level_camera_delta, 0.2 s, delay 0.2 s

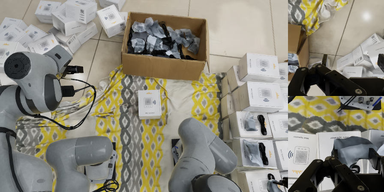R 526 802 -120, -37 92 13, 0 -14 99, 57. L -336 703 368, -4 90 43, -100 -2 -5, 87. Camera 1080, -1 94 33, 100 1 0

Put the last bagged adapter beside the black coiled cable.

R501568498499500500460 L500500500500500500501
